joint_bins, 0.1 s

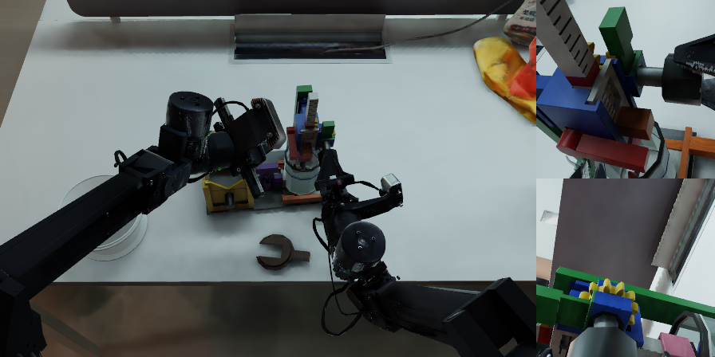R joints 35 104 42 67 27 75, 437 -81 173, 99 17 3, 7 -22 -97, 49. L joints -25 104 81 -6 26 33, 453 15 207, 51 -74 -44, -86 -44 -27, 3. Camera -4 -5 852, 51 4 -86, 6 -100 0

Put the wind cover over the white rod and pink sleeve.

129 117 115 129 122 125 146 125 128 131 112 123 135 90
